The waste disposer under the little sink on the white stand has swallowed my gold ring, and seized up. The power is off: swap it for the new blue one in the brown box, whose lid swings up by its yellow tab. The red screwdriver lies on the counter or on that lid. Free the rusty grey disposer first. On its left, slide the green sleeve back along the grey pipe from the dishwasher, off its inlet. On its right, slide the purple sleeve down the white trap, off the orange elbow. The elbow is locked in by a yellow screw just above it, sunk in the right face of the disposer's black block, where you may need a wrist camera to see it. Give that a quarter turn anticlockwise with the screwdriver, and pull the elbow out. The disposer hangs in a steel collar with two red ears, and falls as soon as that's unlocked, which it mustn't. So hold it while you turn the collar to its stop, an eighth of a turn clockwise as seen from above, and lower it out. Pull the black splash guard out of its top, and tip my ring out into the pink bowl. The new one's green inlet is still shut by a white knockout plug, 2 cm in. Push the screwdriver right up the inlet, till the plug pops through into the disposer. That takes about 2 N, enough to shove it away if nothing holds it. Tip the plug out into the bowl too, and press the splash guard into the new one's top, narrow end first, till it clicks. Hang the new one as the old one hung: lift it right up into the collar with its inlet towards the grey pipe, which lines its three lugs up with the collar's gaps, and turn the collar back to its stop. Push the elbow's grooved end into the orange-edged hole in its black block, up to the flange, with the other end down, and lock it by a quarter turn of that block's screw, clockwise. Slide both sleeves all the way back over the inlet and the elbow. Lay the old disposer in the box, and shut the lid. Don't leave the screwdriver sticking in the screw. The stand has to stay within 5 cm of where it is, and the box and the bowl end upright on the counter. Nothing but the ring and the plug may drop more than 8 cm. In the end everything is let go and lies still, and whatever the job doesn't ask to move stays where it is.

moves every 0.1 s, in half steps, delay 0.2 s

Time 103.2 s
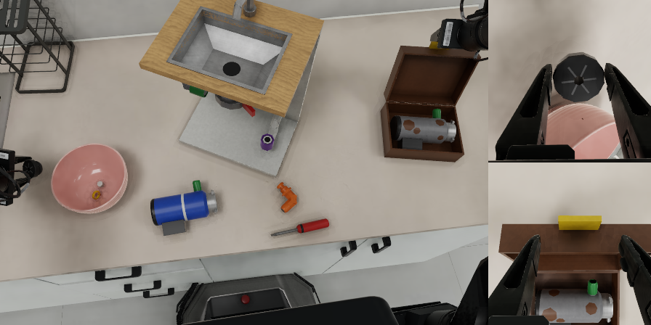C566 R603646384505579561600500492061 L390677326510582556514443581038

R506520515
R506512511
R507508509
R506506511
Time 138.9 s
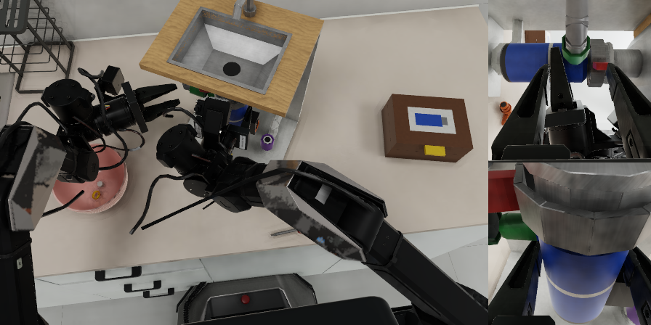C566 R497656353529516594596499471056 L468648353590503543502400501041

hold
hold
hold
hold
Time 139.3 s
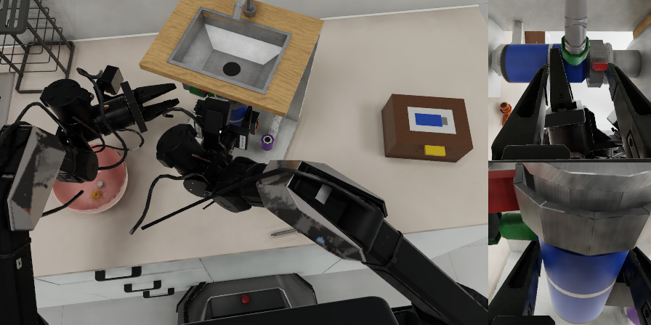C566 R497656353529516594596499471056 L468648353590503543502400501041

R500504500500500500519
R500510500500500500519
R493520477496498497512
R484518457
R486526433486494496500
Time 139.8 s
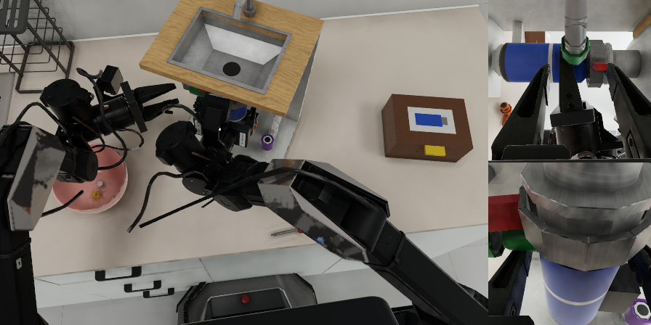C566 R497653353530515594595502469074 L468648353590503543502400501041

R486538419476486496500
R524582431449480488500
R562626449427478485500
R599632444422488482460
